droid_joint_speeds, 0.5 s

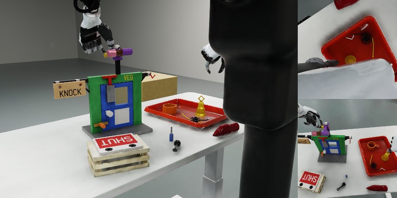R joints 87 -73 -20 108 -125 0 18, 348 -262 214, 0 0 -100, 49 87 0, 34, tips -29 103 192, -36 166 215, -42 112 160, -63 117 152, -84 123 145. L joints -96 30 6 -59 34 -31 26, 518 133 306, -25 -59 -77, 96 -4 -29, 25, tips 22 120 188, 24 182 198, 32 129 148, 54 134 141, 75 138 136. Camera -334 658 391, 74 -62 -25, -64 -77 0

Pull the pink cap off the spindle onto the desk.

[0.00, 0.00, 0.00, 0.00, 0.00, 0.00, 0.00, 0.58, 0.000, 0.000, 0.000, 0.000, 0.000, 0.000, 0.000, 0.000, 0.000, 0.000, 0.000, 0.000, 0.000, 0.000, 0.000, -0.11, 0.75, 0.00, -1.06, 0.42, 0.48, -0.08, 0.54, 0.000, -0.008, 0.001, -0.001, 0.011, 0.000, 0.000, 0.000, 0.000, 0.000, 0.000, 0.000, 0.000, 0.000, 0.000]
